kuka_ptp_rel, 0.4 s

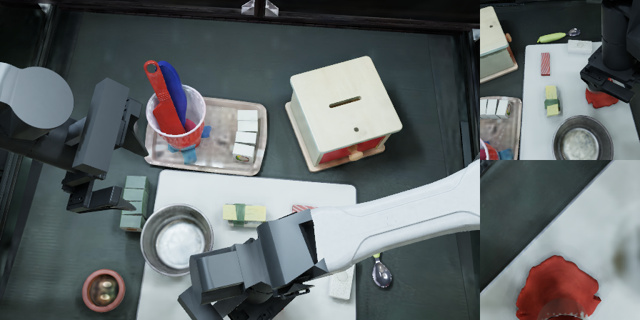R joints 11 124 107 -58 -8 -26, -131 -42 66, -20 20 -96, 72 69 -1, 52. L joints 1 71 73 -44 1 1, -24 139 229, -7 -73 -68, -100 9 0, 74. Camera -197 -15 796, 35 2 -94, 6 -100 0

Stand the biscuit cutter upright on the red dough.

R: PTP_REL {A1 0.79, A2 0.64, A3 -0.99, A4 1.71, A5 -0.42, A6 -1.07}
R: GRIP(10.7)
